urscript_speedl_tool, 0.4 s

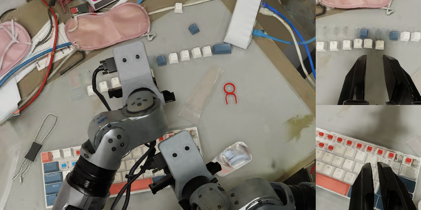R 16 642 102, -40 70 60, 87 8 48, 7. L -30 637 236, -7 77 63, 97 -10 22, 20. Camera 715, 0 96 29, 100 0 0

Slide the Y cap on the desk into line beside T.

speedl(in_tool([0.026, -0.002, 0.001, 0.00, 0.00, 0.00]), a=5) # right
rq_move(180) # right
speedl(in_tool([0.004, -0.108, -0.034, 0.06, 0.09, 0.09]), a=5) # left
rq_move(193) # left
